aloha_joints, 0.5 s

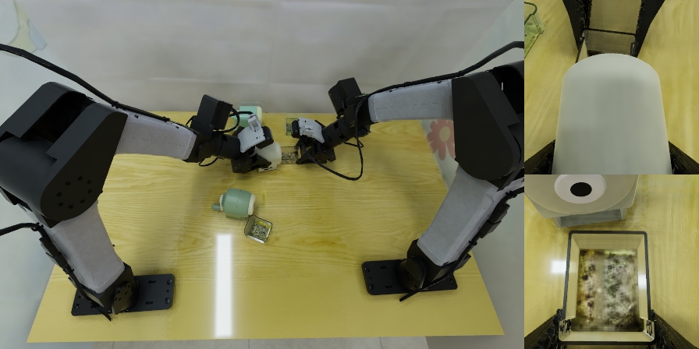R joints 16 112 63 -27 -39 -69, 329 -106 18, 1 65 -76, 100 -2 -1, 47. L joints -31 111 54 8 38 36, 313 -5 42, 11 -80 -59, -99 -14 1, 49. Camera -36 39 609, 46 -5 -89, -6 -100 3
[-0.545, 1.938, 0.940, 0.141, 0.667, 0.623, 0.52, 0.279, 1.960, 1.093, -0.468, -0.676, -1.198, 0.49]

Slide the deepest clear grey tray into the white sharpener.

[-0.548, 1.935, 0.938, 0.132, 0.653, 0.619, 0.45, 0.304, 1.953, 1.092, -0.456, -0.703, -1.187, 0.43]
